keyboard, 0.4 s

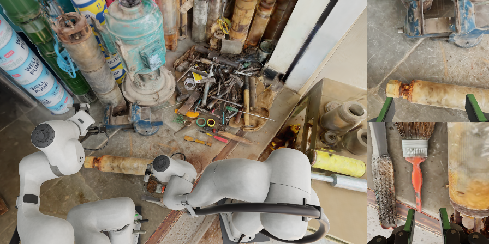R -83 1080 228, 4 100 0, 16 0 99, 30. L -422 810 404, -4 87 48, 100 1 7, 86. Camera 1213, -1 88 48, 100 2 0

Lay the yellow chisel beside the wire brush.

R> d21 w55 q2 x1
